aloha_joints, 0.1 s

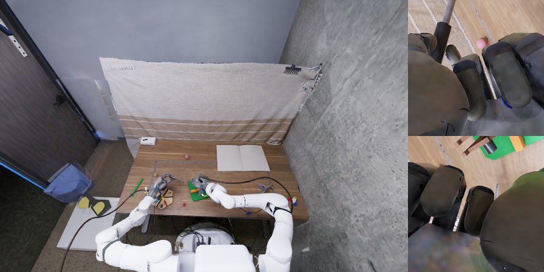R joints 9 -38 -86 -134 -48 -39 57, 460 95 221, 7 7 -99, -90 -42 -9, 92, tips -25 -114 238, -28 -220 239, 4 -138 136, 28 -137 128, 36 -151 114. L joints 9 79 96 -97 -67 -33 8, 570 294 164, 33 -94 -12, 78 34 -53, 14, tips -50 156 218, -49 177 219, -24 140 124, -1 144 121, 16 150 113. Camera -42 73 1317, 67 -2 -74, -2 -100 1
[0.156, 1.384, 1.683, -1.689, -1.174, -0.571, 0.138, 0.14, -0.050, 0.156, 0.218, -0.049, 0.177, 0.219, -0.024, 0.140, 0.124, -0.001, 0.144, 0.121, 0.016, 0.150, 0.113, 0.152, -0.664, -1.497, -2.331, -0.845, -0.680, 0.994, 0.98, -0.025, -0.114, 0.238, -0.028, -0.220, 0.239, 0.004, -0.138, 0.136, 0.028, -0.137, 0.128, 0.036, -0.151, 0.114]

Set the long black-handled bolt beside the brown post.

[0.183, 1.422, 1.711, -1.831, -1.284, -0.562, 0.209, 0.00, -0.050, 0.156, 0.218, -0.049, 0.177, 0.219, -0.024, 0.140, 0.124, -0.001, 0.144, 0.121, 0.016, 0.150, 0.113, 0.152, -0.664, -1.497, -2.331, -0.845, -0.680, 0.994, 1.00, -0.025, -0.114, 0.238, -0.028, -0.219, 0.239, 0.004, -0.138, 0.136, 0.028, -0.137, 0.128, 0.036, -0.151, 0.114]
